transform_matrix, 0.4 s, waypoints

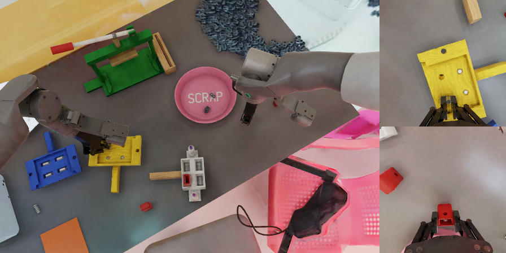R 423 -257 36, 0 0 -100, -75 67 0, 25. L 466 122 50, -14 -24 -96, -86 52 0, 7. Camera 168 -52 855, 32 -5 -95, -32 -95 -6
right matrix: -0.666 -0.746 0.000 0.423 -0.746 0.666 -0.001 -0.257 0.001 -0.001 -1.000 0.036; gripper: 0.025
left matrix: -0.496 -0.857 -0.141 0.466 -0.823 0.515 -0.239 0.122 0.277 -0.003 -0.961 0.050; gripper: 0.007

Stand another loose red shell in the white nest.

right matrix: -0.665 -0.747 0.000 0.416 -0.747 0.665 0.005 -0.240 -0.004 0.003 -1.000 0.064; gripper: 0.000
left matrix: -0.494 -0.858 -0.143 0.465 -0.825 0.514 -0.236 0.124 0.276 0.001 -0.961 0.054; gripper: 0.022
